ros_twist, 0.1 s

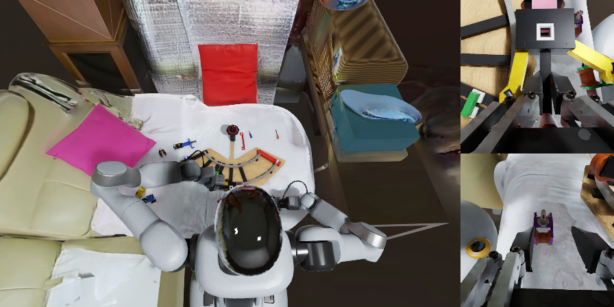R 300 -111 65, 10 90 -42, 99 -3 17, 45. L 374 71 144, 0 -50 -87, -100 0 0, 12. Camera -80 34 1396, 47 -1 -88, -2 -100 -1

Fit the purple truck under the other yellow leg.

right_twist: {linear: {x: -0.004, y: -0.002, z: -0.033}, angular: {x: 0.02, y: 0.02, z: 0.01}}
right_gripper: {position: 0.046}
left_twist: {linear: {x: 0.000, y: 0.000, z: 0.000}, angular: {x: 0.00, y: 0.00, z: 0.00}}
left_gripper: {position: 0.000}
